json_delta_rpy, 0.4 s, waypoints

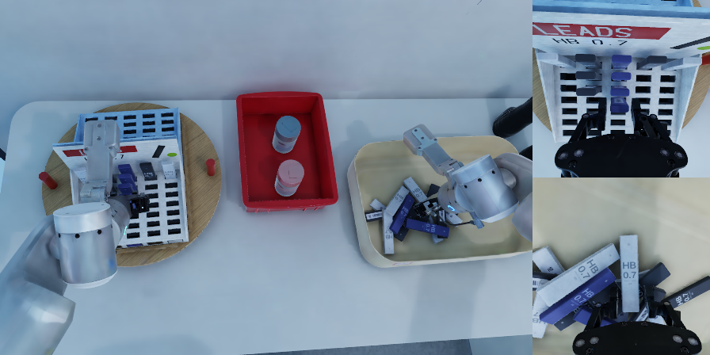R 560 -215 41, 23 -14 -96, 43 -88 22, 31. L 540 362 138, 50 4 -86, 9 -100 0, 28. Camera 300 203 868, 35 -10 -93, -3 -99 10

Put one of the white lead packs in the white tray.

{"right": {"position": {"x": -0.6, "y": 0.1, "z": -1.2}, "rotation": {"roll": 0.0, "pitch": -0.4, "yaw": 0.0}, "grip": 0.13}, "left": {"position": {"x": -0.8, "y": 0.0, "z": 0.0}}}
